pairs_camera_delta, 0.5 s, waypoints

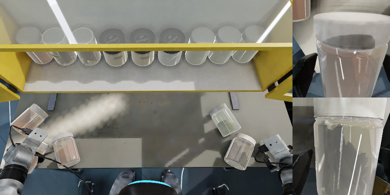R 498 210 731, 34 -5 94, 78 -54 -31, 82. L -438 210 735, -31 23 92, 84 51 16, 82. Camera 805, 0 -41 -91

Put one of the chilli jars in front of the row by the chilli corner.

R: position x=+3 y=+0 z=+15 rotation rx=-0.1 ry=-1.4 rz=+0.0 grip=+1 | L: position x=-7 y=+8 z=+13 rotation rx=-0.2 ry=-0.2 rz=+0.5 grip=+1
